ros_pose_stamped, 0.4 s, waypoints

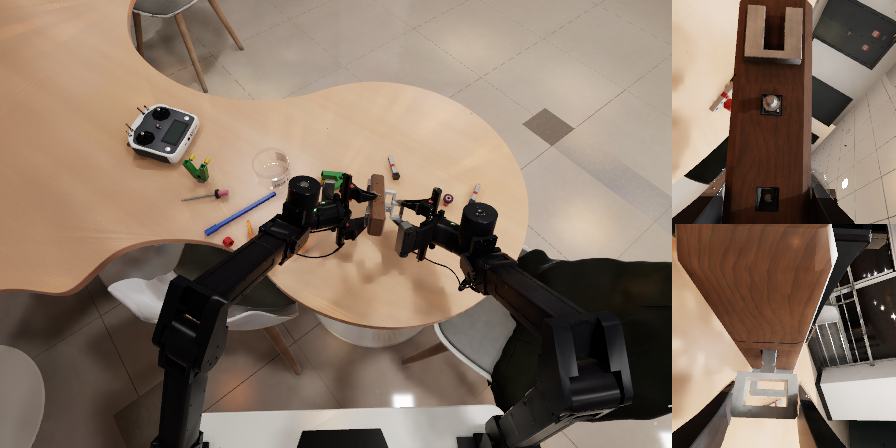R 467 -144 149, 64 71 -29, 53 -13 84, 41. L 480 -86 149, 31 -90 -30, 49 -12 86, 52. Camera 48 6 877, 48 -1 -88, -3 -100 -1
right_pose: {position: {x: 0.4667, y: -0.1440, z: 0.1488}, orientation: {x: 0.464, y: 0.657, z: 0.590, w: 0.071}}
right_gripper: {position: 0.0408}
left_pose: {position: {x: 0.4804, y: -0.0859, z: 0.1488}, orientation: {x: 0.747, y: 0.305, z: -0.033, w: 0.590}}
left_gripper: {position: 0.0520}

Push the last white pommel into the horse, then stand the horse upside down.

right_pose: {position: {x: 0.4670, y: -0.1299, z: 0.1494}, orientation: {x: 0.464, y: 0.657, z: 0.590, w: 0.070}}
right_gripper: {position: 0.0304}
left_pose: {position: {x: 0.4771, y: -0.0881, z: 0.1498}, orientation: {x: 0.748, y: 0.300, z: -0.038, w: 0.591}}
left_gripper: {position: 0.0406}
